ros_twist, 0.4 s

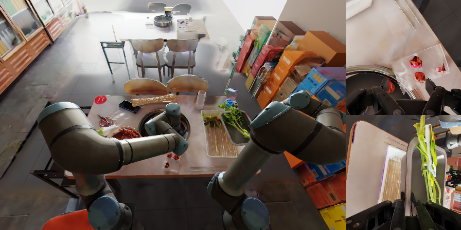R 464 -442 244, -10 67 -74, -11 73 68, 11. L 392 20 138, -10 -5 -99, -83 56 5, 78. Camera -119 43 1036, 65 -1 -76, 0 -100 2

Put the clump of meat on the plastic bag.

right_twist: {linear: {x: 0.000, y: 0.000, z: 0.000}, angular: {x: 0.00, y: 0.00, z: 0.00}}
right_gripper: {position: 0.000}
left_twist: {linear: {x: 0.100, y: 0.009, z: -0.060}, angular: {x: -0.18, y: 0.12, z: -0.67}}
left_gripper: {position: 0.078}
